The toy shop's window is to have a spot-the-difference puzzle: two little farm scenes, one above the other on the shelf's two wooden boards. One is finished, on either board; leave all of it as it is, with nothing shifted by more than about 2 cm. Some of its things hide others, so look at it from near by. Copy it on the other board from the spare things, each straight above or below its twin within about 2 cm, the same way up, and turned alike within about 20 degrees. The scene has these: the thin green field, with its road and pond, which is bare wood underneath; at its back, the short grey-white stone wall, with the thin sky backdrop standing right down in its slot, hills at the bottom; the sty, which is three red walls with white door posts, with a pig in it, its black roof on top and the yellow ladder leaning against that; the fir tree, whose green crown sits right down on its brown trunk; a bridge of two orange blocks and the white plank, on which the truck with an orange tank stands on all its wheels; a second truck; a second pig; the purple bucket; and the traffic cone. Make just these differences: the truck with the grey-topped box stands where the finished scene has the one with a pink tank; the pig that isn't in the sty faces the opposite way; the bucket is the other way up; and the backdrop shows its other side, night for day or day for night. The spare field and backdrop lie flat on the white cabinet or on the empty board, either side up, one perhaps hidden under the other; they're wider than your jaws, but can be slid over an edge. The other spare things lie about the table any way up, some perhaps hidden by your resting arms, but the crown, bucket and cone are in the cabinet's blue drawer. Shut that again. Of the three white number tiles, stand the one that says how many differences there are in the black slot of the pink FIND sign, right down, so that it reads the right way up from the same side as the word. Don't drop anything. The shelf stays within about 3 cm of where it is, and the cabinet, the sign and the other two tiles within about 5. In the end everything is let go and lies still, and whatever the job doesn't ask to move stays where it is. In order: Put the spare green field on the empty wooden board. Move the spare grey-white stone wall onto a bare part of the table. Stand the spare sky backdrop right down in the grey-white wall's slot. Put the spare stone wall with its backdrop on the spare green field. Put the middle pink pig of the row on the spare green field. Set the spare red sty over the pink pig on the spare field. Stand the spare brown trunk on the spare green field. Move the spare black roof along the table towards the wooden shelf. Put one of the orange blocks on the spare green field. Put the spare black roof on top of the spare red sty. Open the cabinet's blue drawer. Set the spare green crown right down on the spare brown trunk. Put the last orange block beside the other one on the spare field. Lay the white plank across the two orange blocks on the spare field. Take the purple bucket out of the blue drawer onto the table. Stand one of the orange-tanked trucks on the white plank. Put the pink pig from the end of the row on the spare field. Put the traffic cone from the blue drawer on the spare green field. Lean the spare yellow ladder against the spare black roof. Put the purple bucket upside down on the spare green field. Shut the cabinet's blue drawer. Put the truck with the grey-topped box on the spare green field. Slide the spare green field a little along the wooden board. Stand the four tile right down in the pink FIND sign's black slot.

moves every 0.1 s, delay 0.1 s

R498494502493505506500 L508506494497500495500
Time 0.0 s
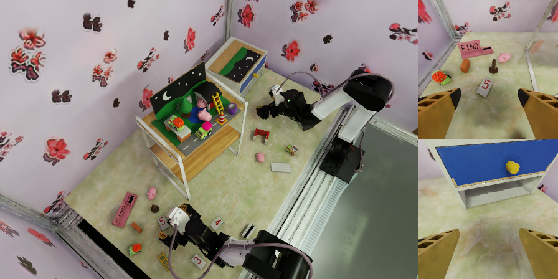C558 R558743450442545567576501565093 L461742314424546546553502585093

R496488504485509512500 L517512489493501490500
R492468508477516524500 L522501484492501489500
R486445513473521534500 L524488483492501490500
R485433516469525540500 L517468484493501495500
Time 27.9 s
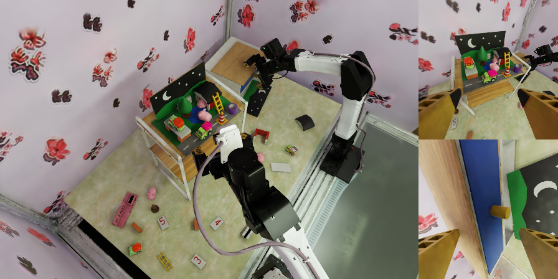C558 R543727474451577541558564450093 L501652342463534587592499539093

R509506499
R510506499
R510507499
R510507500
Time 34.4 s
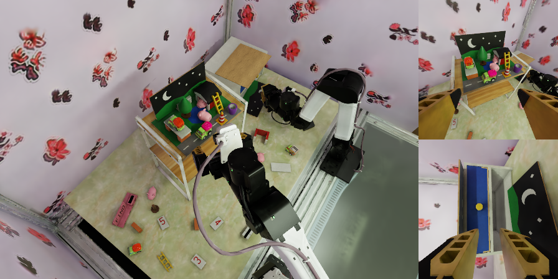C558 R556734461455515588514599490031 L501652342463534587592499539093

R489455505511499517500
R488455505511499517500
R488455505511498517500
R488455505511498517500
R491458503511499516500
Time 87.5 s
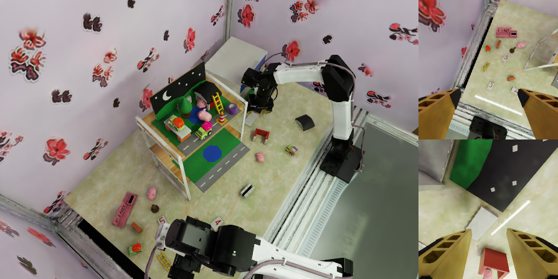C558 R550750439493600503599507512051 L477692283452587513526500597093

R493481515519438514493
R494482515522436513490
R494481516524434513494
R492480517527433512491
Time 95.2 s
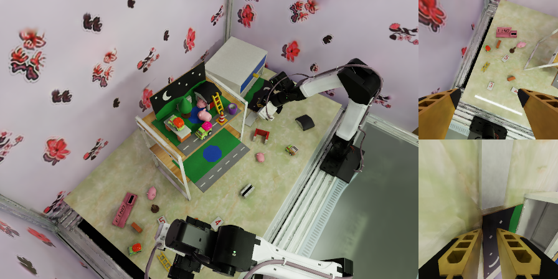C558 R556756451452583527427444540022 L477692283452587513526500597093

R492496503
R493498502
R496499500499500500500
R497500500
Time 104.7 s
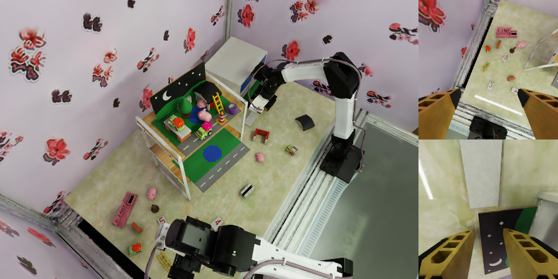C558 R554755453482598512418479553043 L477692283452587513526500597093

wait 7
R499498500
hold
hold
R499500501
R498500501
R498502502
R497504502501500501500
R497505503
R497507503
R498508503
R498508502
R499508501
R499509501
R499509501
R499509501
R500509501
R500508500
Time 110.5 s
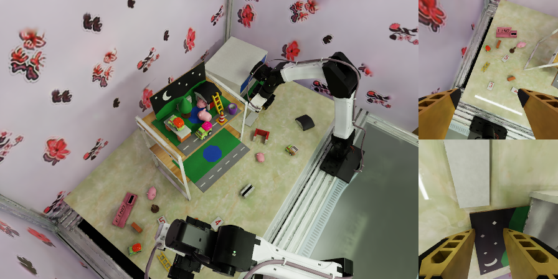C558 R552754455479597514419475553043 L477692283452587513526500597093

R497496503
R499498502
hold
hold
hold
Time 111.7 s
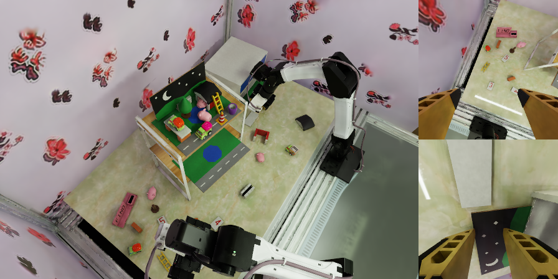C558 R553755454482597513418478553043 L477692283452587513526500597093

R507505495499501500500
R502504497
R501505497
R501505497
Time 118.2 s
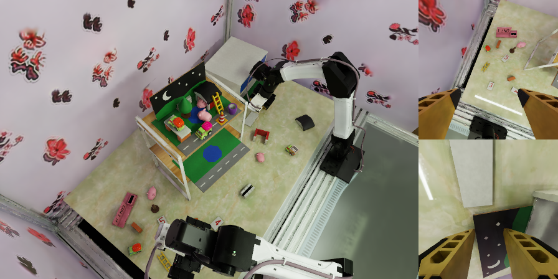C558 R553754454482598512419479554044 L477692283452587513526500597093

R484474510506500508500
R483475508507500508500
R482477506507500508500
R481477504507501508500
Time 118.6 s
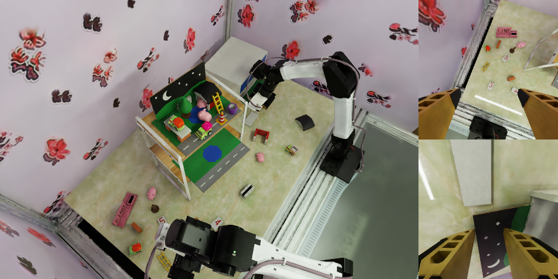C558 R553753454483598512419479554044 L477692283452587513526500597093

R480477502507501508500
R478477500507501508500
R478477500506500509500
R477477498505499509500
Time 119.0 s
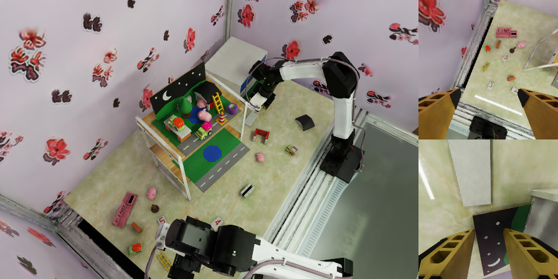C558 R553753454484598513419480556044 L477692283452587513526500597093

R475477496505499510500
R476477496505499510500
R474477495505498510500
R474477495505498511500
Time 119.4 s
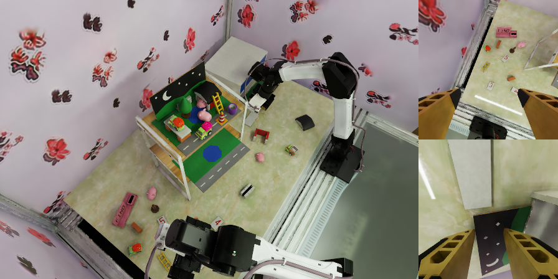C558 R553753453485598514420480556044 L477692283452587513526500597093

R474477496504498511500
R475477497504498511500
R475477499504498511500
R475477499505498511500
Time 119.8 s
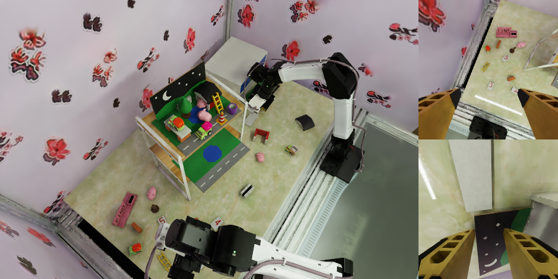C558 R552753452486598514420481556044 L477692283452587513526500597093

R476477500505498511500
R476477500505497511500
R476477501505497511500
R476477501505497511500
R476476499505497511500
R475476497505497511500
R475475495505497511500
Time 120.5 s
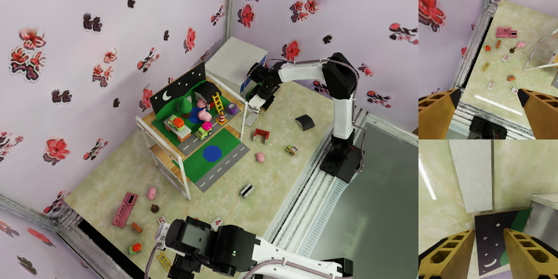C558 R552753452486598514420481557044 L477692283452587513526500597093

R475476494505498511500
R475476494505498512500
R476478494504498511500
R477480496504498511500
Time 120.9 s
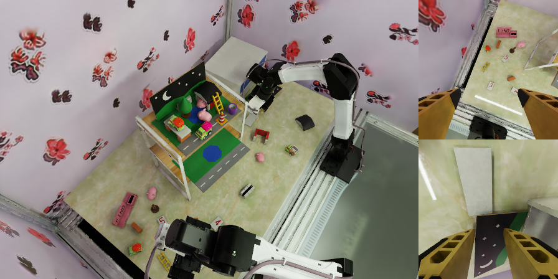C558 R551751449486598514420480556044 L477692283452587513526500597093

R478482497504498511500
R479482498504498511500
R479482499505498511500
R479482499505498511500
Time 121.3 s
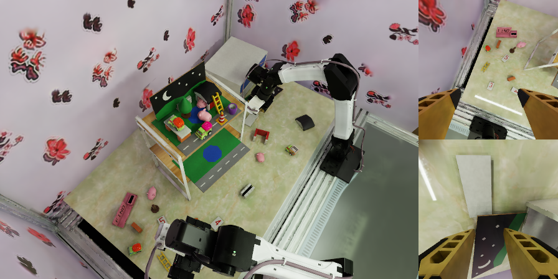C558 R550751449485598514420480556044 L477692283452587513526500597093

R480483499505498510500
R480484500504498510500
R481484500504498510500
R481484501505498510500
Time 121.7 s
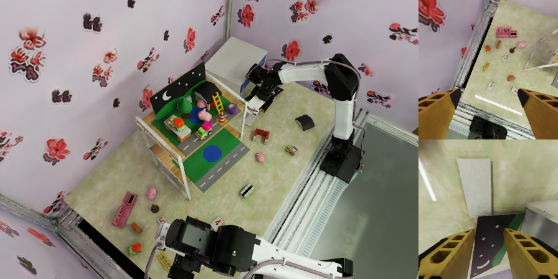C558 R550751448485598514420480556044 L477692283452587513526500597093

R481484501505498510500
R482487501504498509500
R484490502504499509500
R485493503504499508500
R486496503504499507500
R488499504503499506500
R489501504503500506500
R491504505503500505500
R492507505503500504500
R495507503502500503500
R497506501502500503500
R498506501502500503500
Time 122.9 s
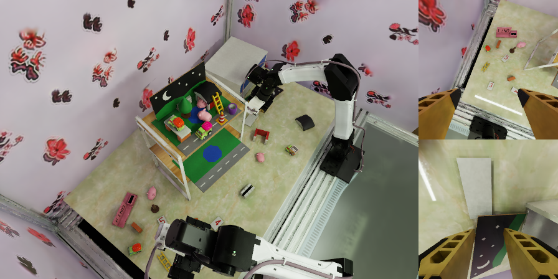C558 R550751448485598514420480556044 L477692283452587513526500597093

R499505499501500502500
R502503497
R503503496
R504503495500500500500
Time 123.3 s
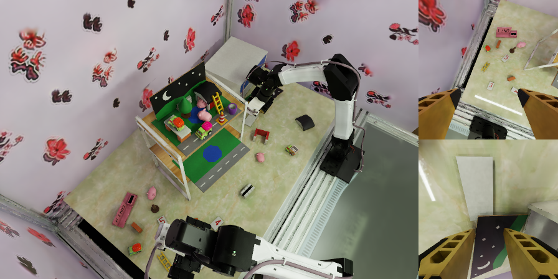C558 R550753448484598514420479556044 L477692283452587513526500597093

R505500494
R505499494
R506499495
R506499495
R506499495
R506499495
R506499495
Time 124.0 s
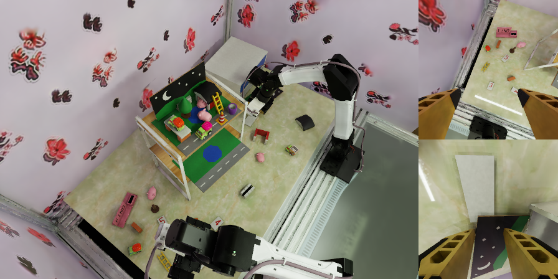C558 R550753448484598514420478556044 L477692283452587513526500597093

R506498495
R505498495
R506499495
R506501496
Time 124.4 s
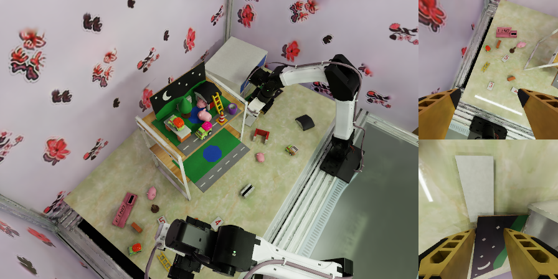C558 R550753448482597516420476556044 L477692283452587513526500597093

R506502496498500498500
R506503496498500497500
R506503495498500497500
R506503495498500497500
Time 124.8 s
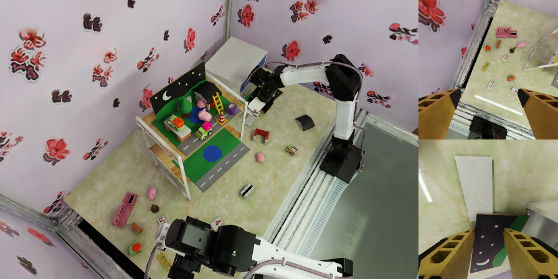C558 R550752448482597516421476556044 L477692283452587513526500597093

R506503496498500497500
R506503496498500497500
R505503496
R505502497
R504502497
R503502497
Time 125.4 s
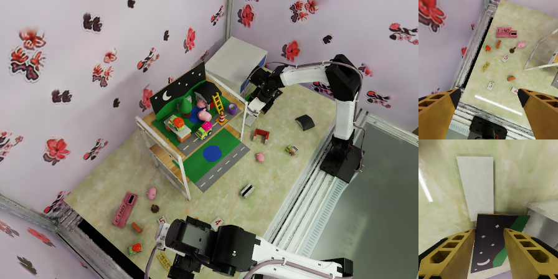C558 R551752448482597516421477556044 L477692283452587513526500597093

R502501498
hold
hold
hold
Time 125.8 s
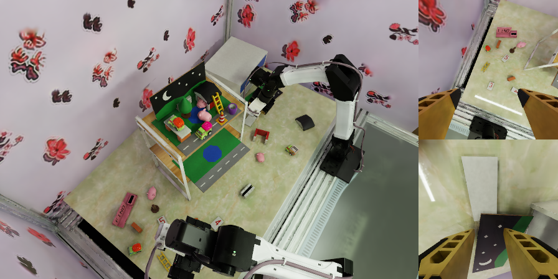C558 R551753447484598515420478556044 L477692283452587513526500597093

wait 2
R494497503502499504500
R489493506503498508500
R488490507506496513500
R487485509509495517500
R489483510512493520492
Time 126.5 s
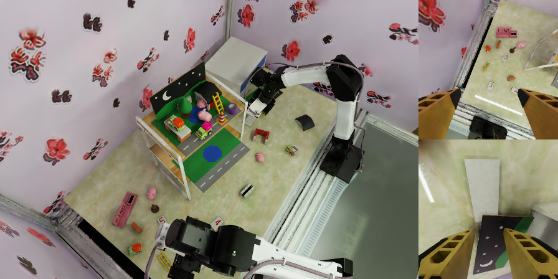C558 R552753446481597515420476555044 L477692283452587513526500597093

R490482512514492522492
R493484514515492523491
R494484516516493524495
R492482516516493525493
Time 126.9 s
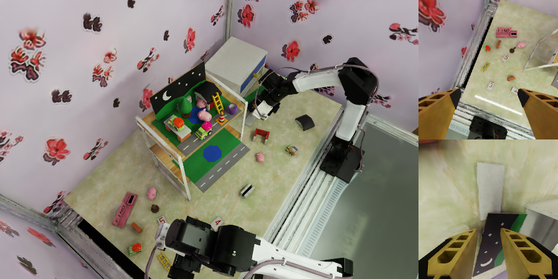C558 R554752445466592521422460549033 L477692283452587513526500597093

R491480516517492525500
R491480516517493524500
R493481516516493522500
R493490514512495517500
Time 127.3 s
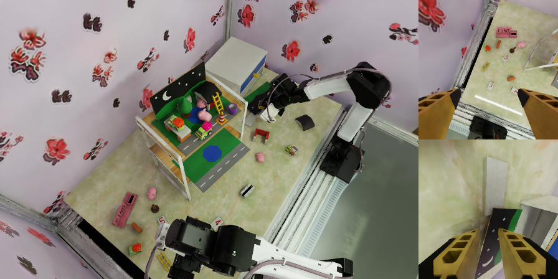C558 R557752445450583526428444541028 L477692283452587513526500597093

R493499514509497512500
R490501515507499508500
R491503516506501506500
R493506514504501503500
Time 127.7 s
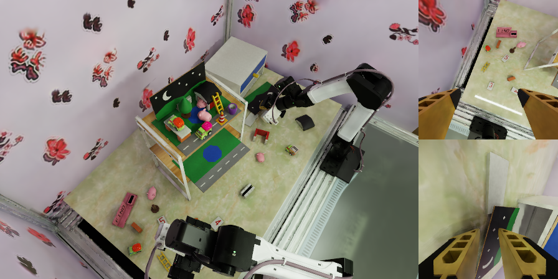C558 R558753445444577529432437538028 L477692283452587513526500597093

R495507512503501502500
R496505511503501502500
R496502512504501503500
R496500508503501502500
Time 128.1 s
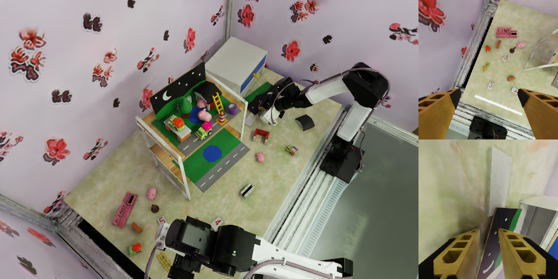C558 R557755446444577529432437538028 L477692283452587513526500597093

R497499505502500501500
R498500505
R498500505
R498500505
R498500505
R498500505
R498500505
R498500505
R498500505
R498500505
R498499504
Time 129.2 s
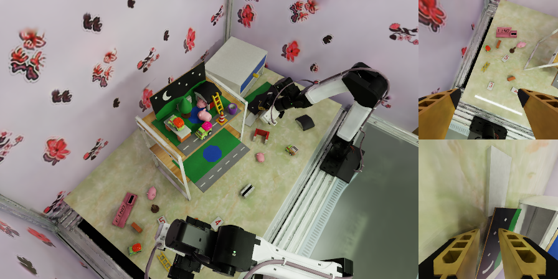C558 R557755446443577529433436537028 L477692283452587513526500597093

R499499503
R500499503
R500500502
R500499502
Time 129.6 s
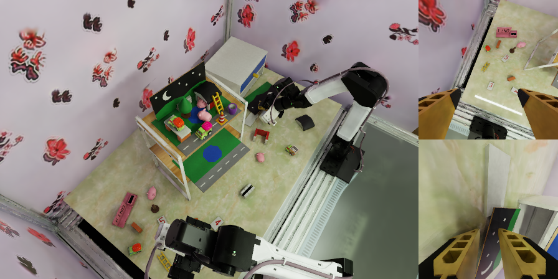C558 R556755447443576530433435537028 L477692283452587513526500597093

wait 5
R498498502
R496497503500501501500
R494497504
R493498504
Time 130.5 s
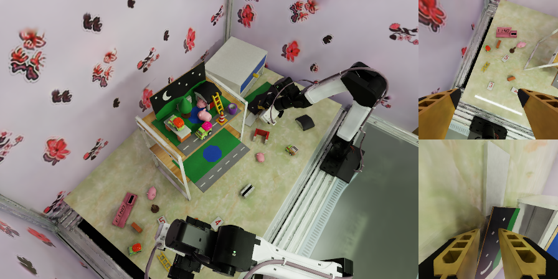C558 R556755447443576530433435537028 L477692283452587513526500597093

R492498504
R492498503
R492498503
R491498502
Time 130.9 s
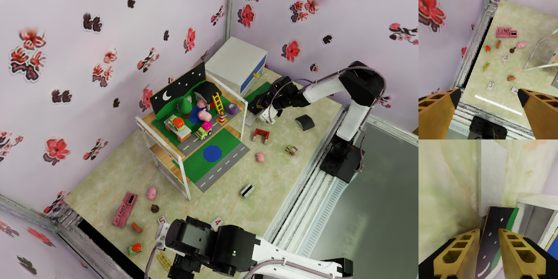C558 R555755449443576531433435537028 L477692283452587513526500597093

R493499500
R494500499
R497501498
R498501499
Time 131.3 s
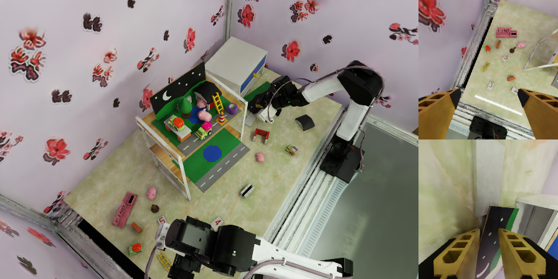C558 R554755450443576531433435536028 L477692283452587513526500597093

R498501498
R498501498
R497501497
R498501497
R497501497
R498501498
R499501498
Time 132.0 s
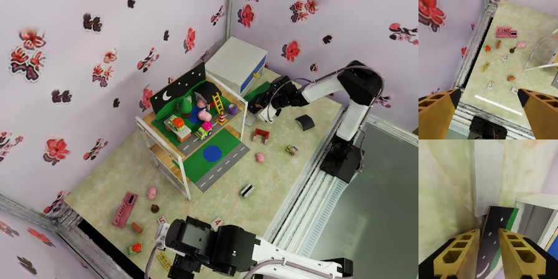C558 R554755450443576531434435537028 L477692283452587513526500597093

R499501498
R499501498
R500501498
R500501498
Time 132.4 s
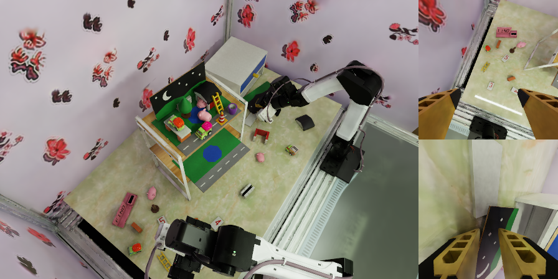C558 R554755450443575532434434537028 L477692283452587513526500597093

R500501498
hold
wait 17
R501501500500499499492
R501501499500499499492
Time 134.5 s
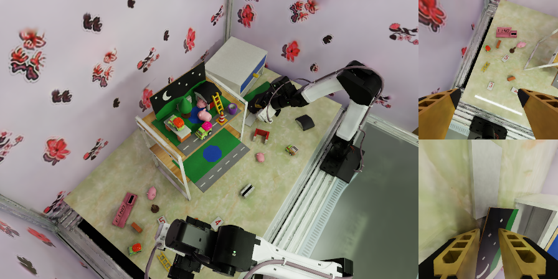C558 R553755449442576531434434537026 L477692283452587513526500597093

R501501500500499499495
hold
hold
hold
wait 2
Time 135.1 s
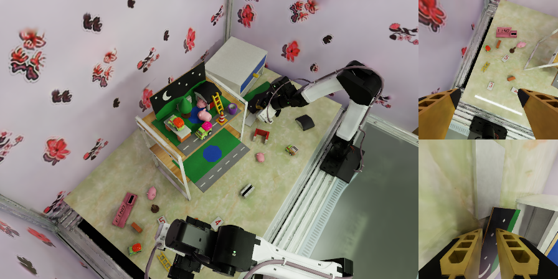C558 R554755449443576531434435537020 L477692283452587513526500597093

hold
hold
hold
R499498500500500501493
R499498500500500501493
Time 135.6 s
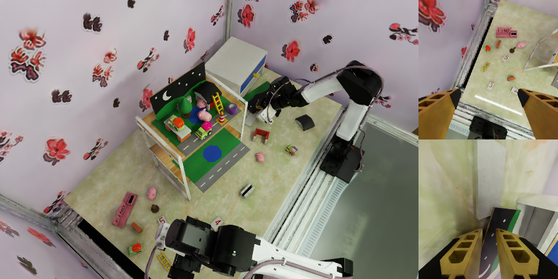C558 R554755449443576531433435537018 L477692283452587513526500597093

R499498500
R499498500
R499498500
R499498500
R499498500
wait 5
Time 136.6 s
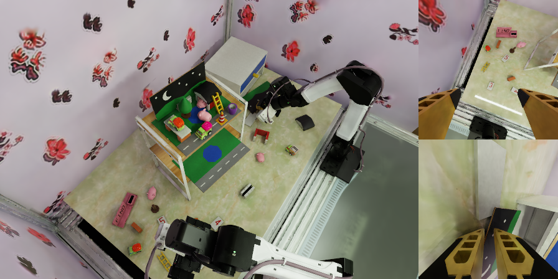C558 R554755449443576530433435537013 L477692283452587513526500597093

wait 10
R505501498500503500500
R511502495500505499500
R512501498500513500500
R511498504501521501500
R509503506502527500500
R510508506502530499500
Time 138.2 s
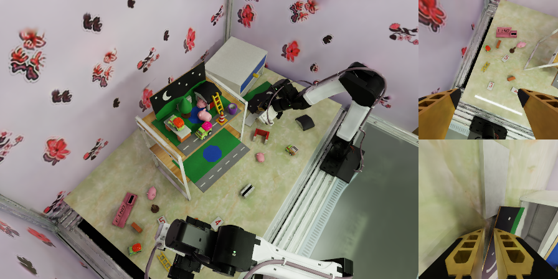C558 R556756447446577535437436544013 L477692283452587513526500597093

R502501509503527501500
R494494512504524503500
R492494513504517503500
R491495514504512503500
